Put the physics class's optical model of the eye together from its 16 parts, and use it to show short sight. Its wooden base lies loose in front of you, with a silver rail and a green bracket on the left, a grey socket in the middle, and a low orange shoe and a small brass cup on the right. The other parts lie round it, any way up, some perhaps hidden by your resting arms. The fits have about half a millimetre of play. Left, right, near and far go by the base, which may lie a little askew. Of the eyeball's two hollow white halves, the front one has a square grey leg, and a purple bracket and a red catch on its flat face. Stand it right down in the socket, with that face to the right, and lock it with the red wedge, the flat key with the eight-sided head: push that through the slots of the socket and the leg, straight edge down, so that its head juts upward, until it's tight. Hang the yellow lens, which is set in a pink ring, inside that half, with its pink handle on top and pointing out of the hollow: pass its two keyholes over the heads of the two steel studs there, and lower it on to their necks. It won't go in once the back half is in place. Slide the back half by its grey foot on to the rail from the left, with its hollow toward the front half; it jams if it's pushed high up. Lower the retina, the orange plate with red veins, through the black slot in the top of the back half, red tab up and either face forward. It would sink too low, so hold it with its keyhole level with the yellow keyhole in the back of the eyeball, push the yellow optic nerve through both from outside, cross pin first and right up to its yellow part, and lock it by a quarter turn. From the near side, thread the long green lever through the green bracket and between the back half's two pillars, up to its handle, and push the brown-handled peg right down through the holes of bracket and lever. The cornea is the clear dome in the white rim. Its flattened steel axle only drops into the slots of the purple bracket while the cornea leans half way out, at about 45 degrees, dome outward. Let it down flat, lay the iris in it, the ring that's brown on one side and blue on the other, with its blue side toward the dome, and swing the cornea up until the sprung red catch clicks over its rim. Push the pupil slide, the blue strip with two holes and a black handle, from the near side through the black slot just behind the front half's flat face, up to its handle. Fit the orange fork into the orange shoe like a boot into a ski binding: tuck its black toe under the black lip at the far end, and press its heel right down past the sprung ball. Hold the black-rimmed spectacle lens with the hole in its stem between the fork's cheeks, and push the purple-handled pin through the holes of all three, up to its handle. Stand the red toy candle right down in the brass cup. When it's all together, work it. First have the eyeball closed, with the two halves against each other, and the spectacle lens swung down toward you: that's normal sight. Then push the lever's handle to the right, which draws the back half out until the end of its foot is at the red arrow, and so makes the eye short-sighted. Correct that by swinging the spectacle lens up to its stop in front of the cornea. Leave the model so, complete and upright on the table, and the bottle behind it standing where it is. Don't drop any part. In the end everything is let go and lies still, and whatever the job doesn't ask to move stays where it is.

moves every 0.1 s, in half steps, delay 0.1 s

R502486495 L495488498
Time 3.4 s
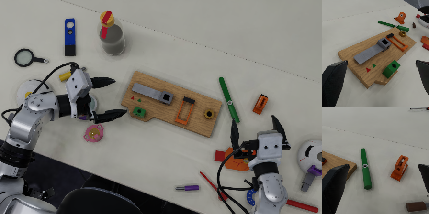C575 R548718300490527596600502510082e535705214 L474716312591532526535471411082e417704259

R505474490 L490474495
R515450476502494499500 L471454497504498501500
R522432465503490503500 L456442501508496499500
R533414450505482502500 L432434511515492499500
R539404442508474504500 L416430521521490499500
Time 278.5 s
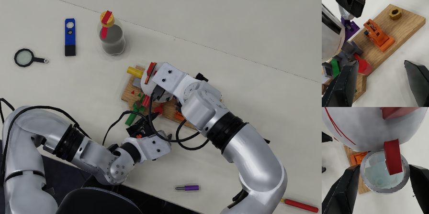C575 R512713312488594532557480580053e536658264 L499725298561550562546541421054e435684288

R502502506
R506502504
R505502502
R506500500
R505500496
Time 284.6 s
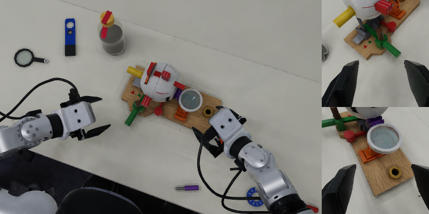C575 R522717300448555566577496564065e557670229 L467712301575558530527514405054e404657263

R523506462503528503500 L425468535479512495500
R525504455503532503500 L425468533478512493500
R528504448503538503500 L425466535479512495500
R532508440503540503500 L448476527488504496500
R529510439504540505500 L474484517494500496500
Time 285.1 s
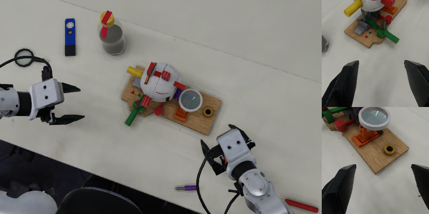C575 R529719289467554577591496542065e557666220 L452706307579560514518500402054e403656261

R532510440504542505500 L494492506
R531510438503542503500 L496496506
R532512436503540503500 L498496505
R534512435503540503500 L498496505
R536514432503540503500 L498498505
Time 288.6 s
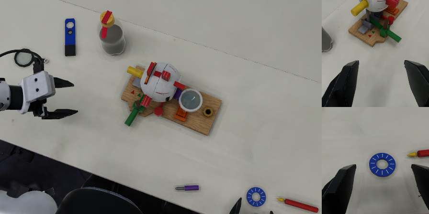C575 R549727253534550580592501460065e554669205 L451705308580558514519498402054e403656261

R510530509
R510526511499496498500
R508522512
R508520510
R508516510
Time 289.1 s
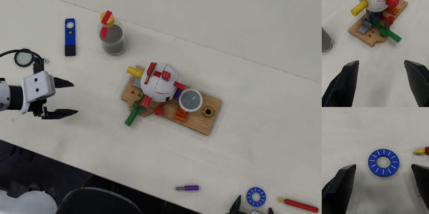C575 R550733255532551580593501463065e554673205 L451705308580558514519498402054e403656261

R508512510
R506512511
R506514511
R505512509
R505506507500500500487
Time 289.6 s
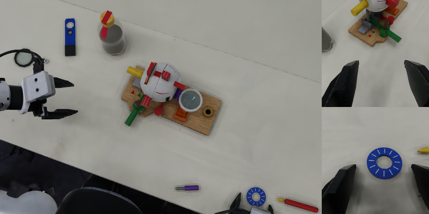C575 R551735257532550580593501463065e553675205 L451705308580558514519498402054e403656261

R503506501498500501487
R500506500498498501492
R496506499
R496506499
R497506499
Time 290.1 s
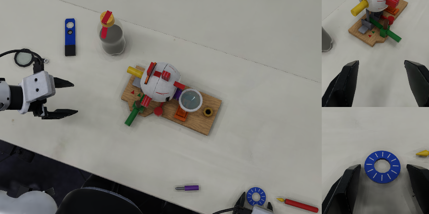C575 R552735257532550580592501462053e553675205 L451705308580558514519498402054e403656261

R497506499498498501460
R497506499498498501460
R496506499498498501460
R496506499498498501460
R496506499498498501460
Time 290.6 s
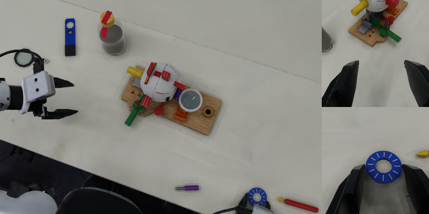C575 R552735257533550580592501462042e554674206 L451705308580558514519498402054e403656262

R496506499
R496506499
R496506499
R496506499
R496506499
R496506499
R496506499
R496506499
R496492499 L511490502505506496500
R496476499 L522482503509510490500
R489456506501498504490 L535470504517516481500
R484444514507498508490 L545460507521520476500
R468442530515494518490 L549456506522524473500
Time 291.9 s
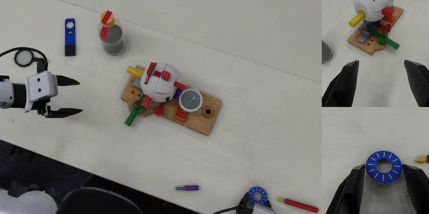C575 R550728258529550581594503465042e554670206 L458700308587548510508506401054e404657264

R458440542522490526490 L547456507521522476500
R468460535518494521490 L529468505515514482500
R467456539520492521490 L530468506515514482500
R461452546523490524490 L534464507518516479500
R469458538520492521490 L530470506516514484500
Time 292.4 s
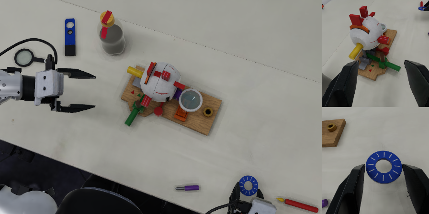C575 R543720265516545588594521472042e555666207 L465695309594535502497515401054e406659269

R468456541521494522490 L530468506515514482500
R463450545523492524490 L536464506516516479500
R469456538522492520490 L529468505515514482500
R465456540521492522490 L528466507517514481500
R461450546523490524490 L534462507519516481500
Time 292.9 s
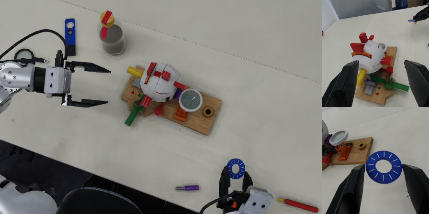C575 R535712273504533594590540482042e555667209 L473689309597522493487527405054e410663275

R467456539520492521490 L530468506515514482500
R465456538520492521490 L528466507517512481500
R460450544523490524490 L532460508518516479500
R467454539520492521490 L529466505515514482500
R466454537520492521490 L528464507517512481500
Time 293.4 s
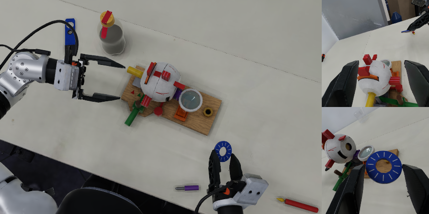C575 R528705281494521597583555493042e556670211 L480684310598511484481537409054e414666280

R462448543523490524490 L532458508520514478500
R466454537522490520490 L529464505515514482500
R466452537520490521490 L530466506514510485500
R461448541522490522490 L537466502514510486500
R466452537520492521490 L534472501512508487500
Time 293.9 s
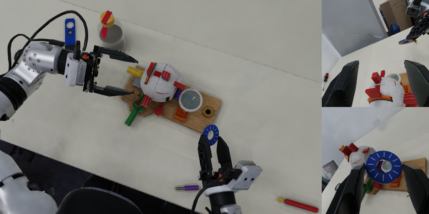C575 R519696289484505599572569508042e555677216 L488678310597501474477548416054e420669285

R468452537522492520490 L529478498508504493500
R468448541522492522490 L530484496505500496500
R470452536521492518490 L528488494
R473452537521492518490 L517494494
R470448540524492519490 L508494497
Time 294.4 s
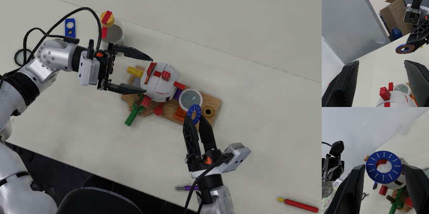C575 R513689295478493597561576519042e554684222 L492677310597499474478551417054e423669287

R472452535521494518490e482538532 L503494497
R477458531518496515490e480534528 L504492499
R481456530518496515490 L504492499
R481456530520494514490 L502494499
R486460526517496511490
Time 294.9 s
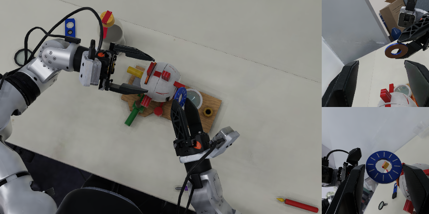C575 R505682302474478594549581532042e550691228 L492676310597500474478551417054e423669287

R493470517513498508490
R493470515511500507490
R494470513511500507490
R495468515513500506490
R496470514513500506490
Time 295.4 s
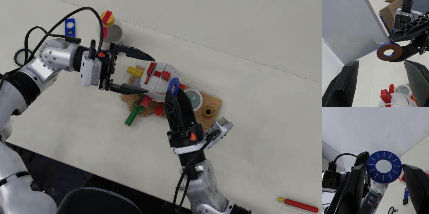C575 R503680305474473593544582536042e547693233 L492676310596500474478552417054e423669287

R496470514513498506490
R494468513512498509490
R498472511510500505490
R500474506510500503490
R504478505509502501490
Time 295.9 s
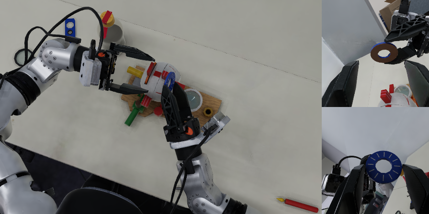C575 R501678307473469591540583540042e546694235 L492676310596500474478552417054e423669287

R503478503507502502490
R503480503507502502490
R505478502507502502490
R503482501507502502490
R502488499
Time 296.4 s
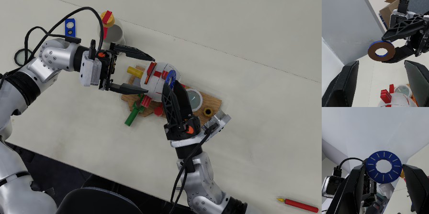C575 R502676308474467591540582541042e546694235 L492676310596500474478552417054e423669287

R500492500
R500496500
hold
hold
hold
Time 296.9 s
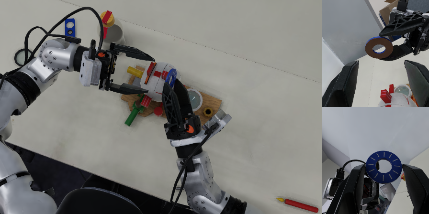C575 R502675307474466590540582542042e546694236 L492676310596500474478552417054e423669287

hold
L514498497501502497500
L524498496501504496500
L526498495
L522498496
L520498497
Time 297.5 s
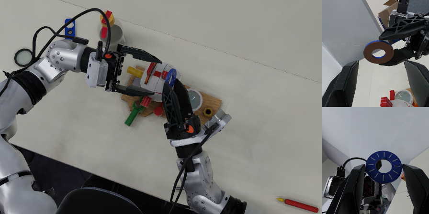C575 R502675308474466590540582542042e546694236 L496675309596498472477552418054e425669288

L521500495
L519502493
L515500495500502500500
L515500495
L517500494
